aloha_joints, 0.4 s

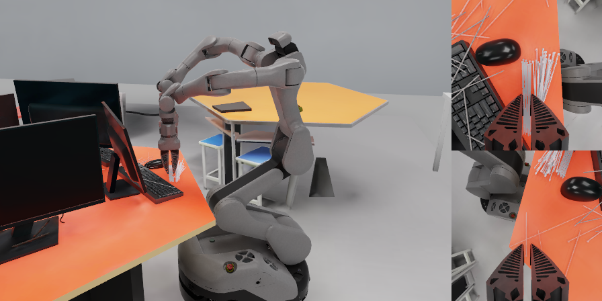R joints 49 -66 -153 -94 20 2 53, 301 -375 24, -3 14 -99, 97 25 1, 16. L joints -18 0 109 -69 -35 57 -55, 356 -57 23, -1 0 -100, -99 11 1, 19. Base. Camera 621 1832 814, -26 -90 -34, -96 27 0
[-0.311, 0.002, 1.901, -1.202, -0.617, 0.991, -0.967, 0.16, 0.848, -1.151, -2.665, -1.638, 0.342, 0.033, 0.929, 0.14, 0.000, 0.000, 0.000]

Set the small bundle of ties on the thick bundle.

[-0.310, 0.000, 1.905, -1.200, -0.609, 0.982, -0.967, 0.14, 0.844, -1.153, -2.662, -1.640, 0.339, 0.031, 0.932, 0.09, 0.000, 0.000, 0.000]
